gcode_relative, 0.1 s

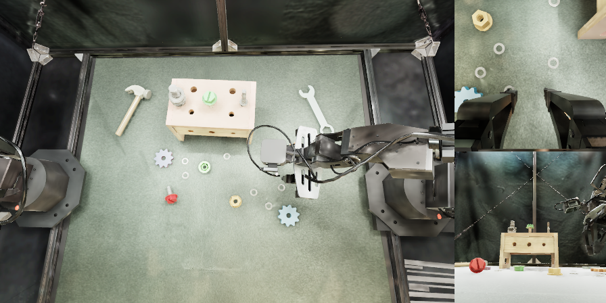R 46 -160 58, -1 32 -95, 100 -6 -3, 31. L 0 335 260, -1 -20 -98, 100 -1 -1, 49. Camera -58 -45 645, 25 5 -97, 2 -100 -5

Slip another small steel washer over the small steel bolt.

T1 G91 G1 X-10.3 Y0.0 Z-6.6 A0.0 B0.0 C0.0 S31.2
T2 G91 G1 X0.0 Y0.0 Z0.0 A0.0 B0.0 C0.0 S49.4
